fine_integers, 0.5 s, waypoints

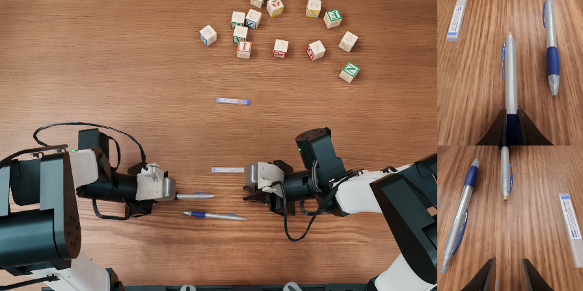R 216 -16 19, 0 82 -58, 100 -3 -5, 21. L 214 146 15, -1 -79 -61, -100 1 2, 10. Camera 30 54 898, 32 -1 -95, -1 -100 0
21605,-1634,1870,-16869,-15858,-8181,2114,21431,14621,1498,16688,-16635,8076,1029

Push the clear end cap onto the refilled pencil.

21069,-3895,2367,-16364,-16011,-8483,2150,21434,14614,1508,16684,-16630,8083,700
